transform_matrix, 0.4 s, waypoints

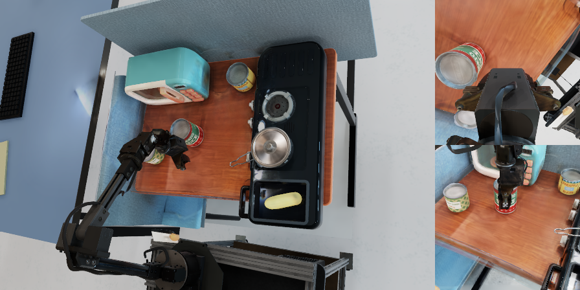R 289 15 98, -3 0 -100, -87 -49 2, 25. Camera 160 -499 892, 17 46 -87, 11 -89 -45
matrix: 0.489 -0.872 -0.027 0.289 -0.872 -0.490 0.003 0.015 -0.015 0.022 -1.000 0.098; gripper: 0.025

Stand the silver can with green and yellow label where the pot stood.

matrix: 0.518 -0.855 0.001 0.280 -0.855 -0.518 0.008 0.152 -0.006 -0.005 -1.000 0.083; gripper: 0.026
